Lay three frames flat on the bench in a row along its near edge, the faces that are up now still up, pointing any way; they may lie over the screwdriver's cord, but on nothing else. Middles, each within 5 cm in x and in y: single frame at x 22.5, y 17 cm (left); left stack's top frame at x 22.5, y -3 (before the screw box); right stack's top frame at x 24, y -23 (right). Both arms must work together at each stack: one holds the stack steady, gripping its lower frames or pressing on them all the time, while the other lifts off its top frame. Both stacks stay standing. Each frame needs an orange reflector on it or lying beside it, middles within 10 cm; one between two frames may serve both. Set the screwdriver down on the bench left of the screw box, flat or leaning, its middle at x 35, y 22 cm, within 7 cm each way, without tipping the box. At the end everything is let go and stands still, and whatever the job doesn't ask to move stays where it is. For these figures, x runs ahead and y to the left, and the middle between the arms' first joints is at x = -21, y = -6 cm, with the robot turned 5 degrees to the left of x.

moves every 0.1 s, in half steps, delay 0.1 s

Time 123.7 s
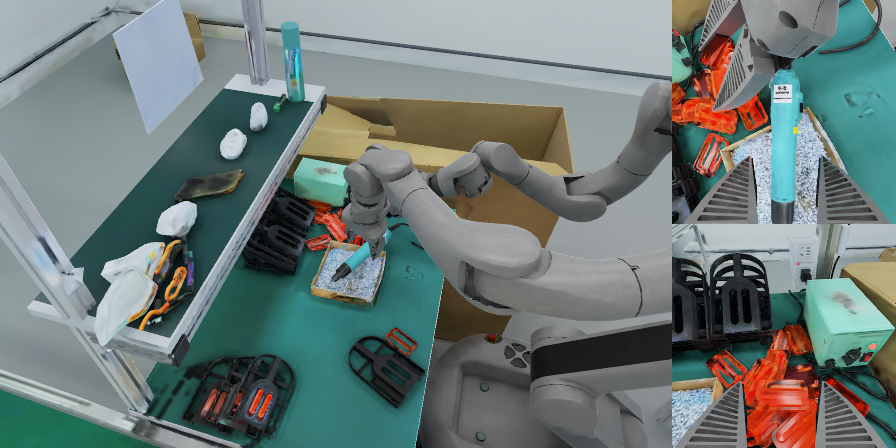C546 R519724483431563534543498590077e650692450 L516722447499596528575519437067e556611351

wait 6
R489514504499500494500 L501522506
R481526508499500492500 L500538512
R477526508497500493500 L502544512500502498500
R481520508497500494500 L500536510
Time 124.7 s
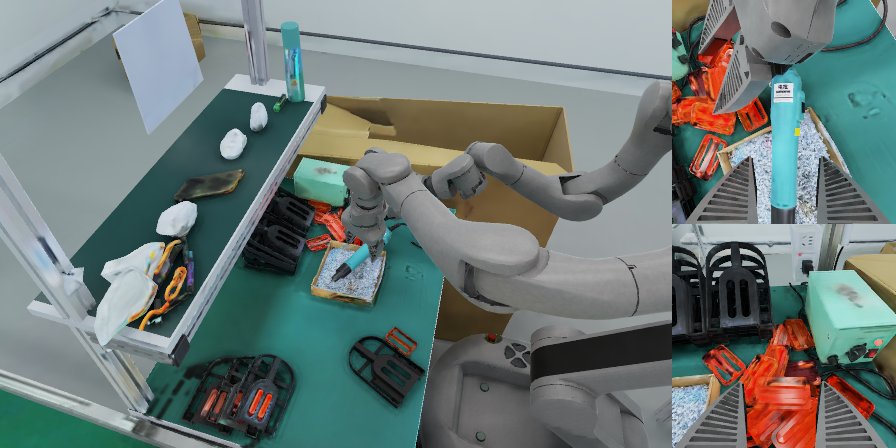C546 R517728484433566534543497590077e647691450 L516726449499596528575519437067e556612353

R483514507 L500530508
R487512505497500496500e479492488 L501526506500502500500
R489508506e479492486 L501522504
R490504502 L498516502e502494510
